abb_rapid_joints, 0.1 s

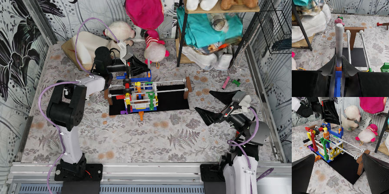R joints -17 27 11 39 -62 21, 216 -206 260, 66 73 18, 74 -67 0, 89. L joints -17 115 69 50 69 -5, 411 14 205, 8 -100 0, -100 -8 0, 9. Camera -157 -10 963, 49 3 -87, 1 -100 -3
T_ROB_R: MoveAbsJ [-16.6,26.7,10.8,38.6,-62.0,20.9], vmax, fine, tool0;
T_ROB_R: g_MoveTo 89.1;
T_ROB_L: MoveAbsJ [-17.4,114.7,68.6,50.1,68.6,-4.6], vmax, fine, tool0;
T_ROB_L: g_MoveTo 9.3;

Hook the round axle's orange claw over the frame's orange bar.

T_ROB_R: g_MoveTo 89.9;
T_ROB_L: MoveAbsJ [-17.2,115.7,69.3,51.0,69.2,-8.2], vmax, fine, tool0;
T_ROB_L: g_MoveTo 0.0;
